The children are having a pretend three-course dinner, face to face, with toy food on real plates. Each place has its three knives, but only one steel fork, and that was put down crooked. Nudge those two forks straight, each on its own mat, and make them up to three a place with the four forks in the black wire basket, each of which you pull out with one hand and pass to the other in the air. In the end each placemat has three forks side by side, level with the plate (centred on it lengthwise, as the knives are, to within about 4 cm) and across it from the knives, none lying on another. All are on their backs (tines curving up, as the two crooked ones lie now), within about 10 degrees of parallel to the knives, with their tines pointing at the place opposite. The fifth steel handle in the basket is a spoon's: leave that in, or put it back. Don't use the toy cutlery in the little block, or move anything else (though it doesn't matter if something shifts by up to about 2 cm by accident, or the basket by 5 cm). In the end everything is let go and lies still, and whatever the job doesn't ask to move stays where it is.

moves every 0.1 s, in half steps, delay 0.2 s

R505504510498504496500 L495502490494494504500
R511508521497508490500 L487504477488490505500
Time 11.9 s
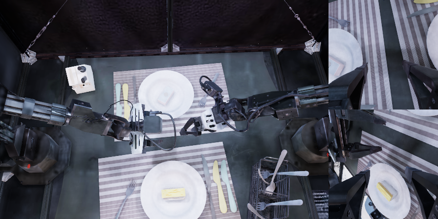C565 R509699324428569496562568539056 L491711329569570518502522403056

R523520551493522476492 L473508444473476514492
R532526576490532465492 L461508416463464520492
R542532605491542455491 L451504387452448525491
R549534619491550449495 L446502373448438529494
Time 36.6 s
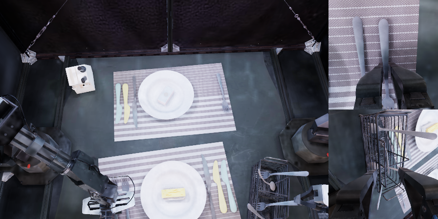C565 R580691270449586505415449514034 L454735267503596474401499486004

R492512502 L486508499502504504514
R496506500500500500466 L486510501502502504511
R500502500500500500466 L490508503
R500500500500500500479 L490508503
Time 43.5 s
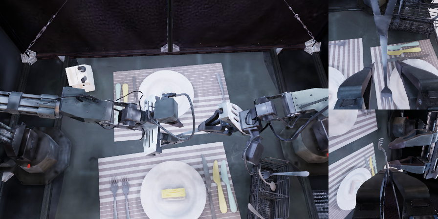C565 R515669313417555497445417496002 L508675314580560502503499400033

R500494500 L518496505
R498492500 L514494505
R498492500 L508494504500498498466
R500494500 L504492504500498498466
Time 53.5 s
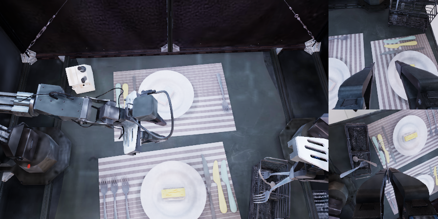C565 R555647281463592486408465517002 L496669313580560502503499400032

R389558584515496545499 L508500502
R389558584515496545499 L504498502
R389558586517496545499 L504498502
R389558586517496545499 L504498502
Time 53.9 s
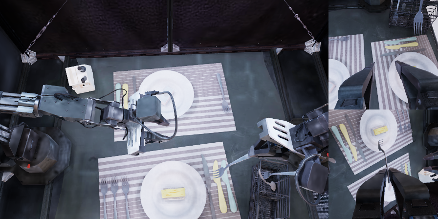C565 R538656295439579490421440508002 L497670313580560502503500400032

R399554580516498541499 L502498502
R410550573514498537499 L502496502
R433542550511500525499 L502498502
R452532535507500516499
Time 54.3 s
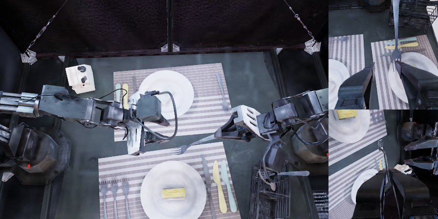C565 R521664309420560495440420499002 L498670313580560502503500400032

R473522516504500506499
R483516509 L502498502
R488514505 L502498502
R490514505
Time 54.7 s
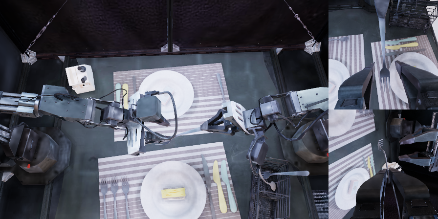C565 R517666313416554497446416496002 L498670313580560502503500400032

R490514505
R490512505
R490514505 L502498502
R490512505
R490514505
R490512505
R490512505
R490514505
R492508506
R494506506
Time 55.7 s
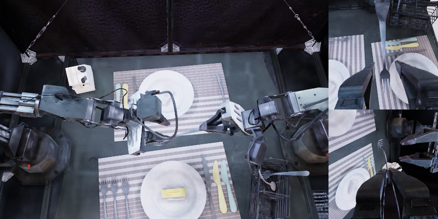C565 R516667313416554497446416496002 L498670313580560502503500400032

R494506506
R494506506
R494506502
R494506504
R494506504
R494506504
R494506502
R494506504
R494506504
R494506504
R494508504 L504500500
R494506504 L510502501
R494506504 L524502501
R494506502 L536506504
R494504504 L546506505
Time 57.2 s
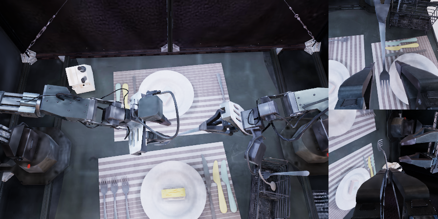C565 R516667313416554497446416496002 L500670313580560502503500400032

R494506504 L550512505500498500500
R494506504 L544512505
R494506504 L536512502
R494506504 L528512504
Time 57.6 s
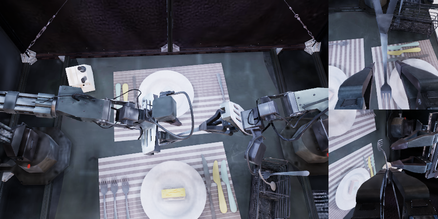C565 R516667313416554497446416496002 L508672314580560503504499400032

R496504502 L522508503
L514504503
L510500501
L504498502500500498467
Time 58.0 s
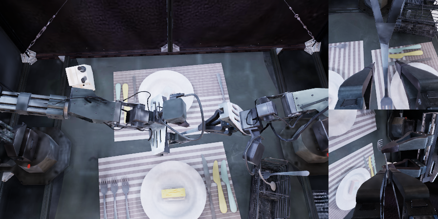C565 R515668313416555497445416496002 L512675314580560503504499400032

L502496502500500498467
L500496502500500498480
L498498500500500500495
L498496500500500500495
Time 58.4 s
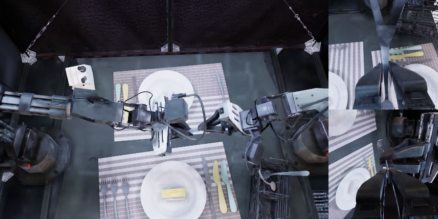C565 R515668313416555497445416496002 L512675314580560503504500400005

L500496500500500500495
L500496502
hold
R498498500500500500519
R500500502500500500519
R500496500500500500514 L500494500
L500496500
R500496498
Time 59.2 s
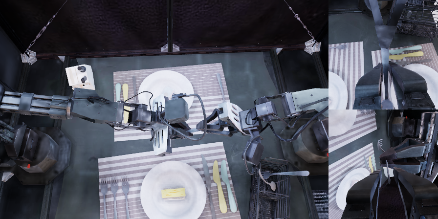C565 R515668314417555497445417497019 L512675314580560503504500400005

R500496498
R500496498
R504492498
R510488499
R524478499 L496502502
R538470498 L494504502498498500495
R561472492492506500505 L495518518492490504495
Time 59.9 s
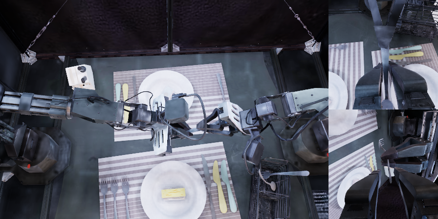C565 R517668314417556498444417497020 L512675314580560503504499400005

R577484483486510495505 L496532534486482507495
R598500470477520489505 L508554567471466512495
R610514463469530484500 L521574587463456520495
R621528455465536482500 L532576606457446521495
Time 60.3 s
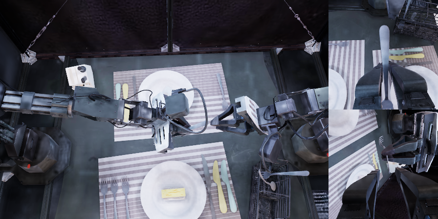C565 R528663312418557499444418511025 L513678319578563506514491401005

R625532455465540482500 L540572609457440519495
R625532457465542482500 L541568611459436518495
R625532461467546482500 L543566611461436516495
R622532463469548484500 L541566613463434516495
